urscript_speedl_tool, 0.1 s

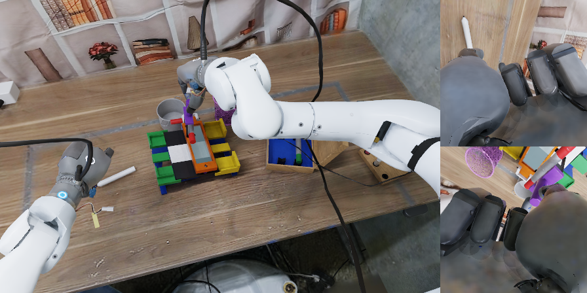R -74 621 533, -8 100 -1, 14 0 -99, 12, tips -31 -158 224, -28 -178 225, -10 -145 131, 11 -149 125, 27 -153 115. L -291 694 399, -37 84 39, 21 -34 92, 34, tips -29 143 235, -29 185 235, -4 146 139, 19 148 135, 33 153 123. Camera 875, 0 83 55, 100 0 0

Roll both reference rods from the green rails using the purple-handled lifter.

speedl(in_tool([-0.159, 0.052, 0.050, 0.07, 0.14, -0.24]), a=5) # right
rq_move(255) # right
set_thumb([0.000, 0.000, 0.000]) # right
set_index([0.000, 0.000, 0.000]) # right
set_middle([0.000, 0.000, 0.000]) # right
set_ring([0.000, 0.000, 0.000]) # right
set_little([0.000, 0.000, 0.000]) # right
speedl(in_tool([0.000, 0.000, 0.000, 0.00, 0.00, 0.00]), a=5) # left
rq_move(161) # left
set_thumb([0.000, 0.000, 0.000]) # left
set_index([0.000, 0.000, 0.000]) # left
set_middle([0.000, 0.000, 0.000]) # left
set_ring([0.000, 0.000, 0.000]) # left
set_little([0.000, 0.000, 0.000]) # left
